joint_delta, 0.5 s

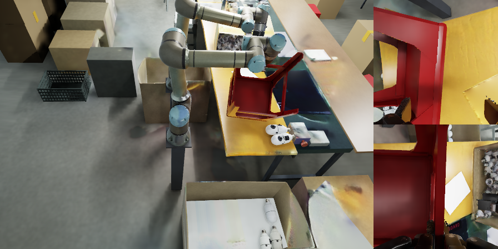R joints 81 -98 91 -86 -57 3, 479 -43 423, 11 54 -84, 15 82 55, 10. L joints 81 -86 93 -97 -120 -2, 513 169 322, -8 -48 -87, 8 87 -49, 88. Camera -67 -1209 1304, 8 63 -77, 100 -6 5

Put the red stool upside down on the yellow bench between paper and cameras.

R678612401442343641490 L548342575439618427499
